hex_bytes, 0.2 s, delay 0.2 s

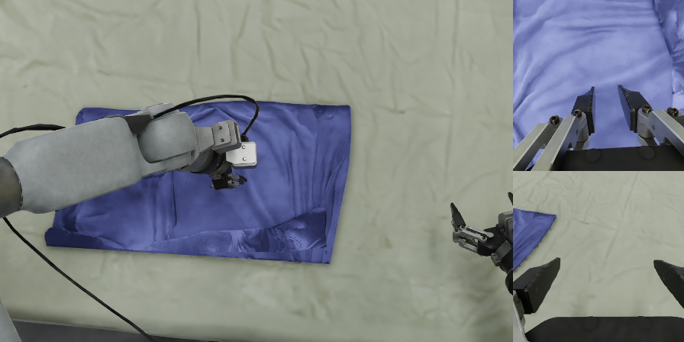R 381 1156 247, -16 58 80, 98 -1 19, 100. L -28 1245 314, 34 94 5, 13 1 -99, 25. Camera 1304, 0 97 25, 100 0 0

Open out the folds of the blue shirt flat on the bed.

8008008008008008000007E88D78037F17FE804BF1
